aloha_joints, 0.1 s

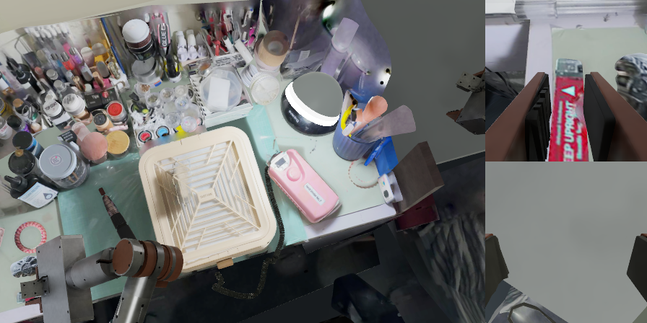R joints -79 53 102 -120 41 114 -19, 461 -438 105, 30 2 -95, 63 -76 18, 72. L joints -94 -104 117 -96 58 123 -101, 380 433 35, 8 74 -67, 99 -10 0, 19. Camera 218 88 1021, 27 -9 -96, -32 -95 0
[-1.638, -1.810, 2.040, -1.677, 1.017, 2.148, -1.761, 0.27, -1.380, 0.922, 1.785, -2.095, 0.712, 1.994, -0.336, 1.00]

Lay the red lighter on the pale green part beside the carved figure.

[-1.636, -1.808, 2.038, -1.659, 1.005, 2.139, -1.773, 0.45, -1.380, 0.922, 1.785, -2.095, 0.712, 1.994, -0.336, 1.00]
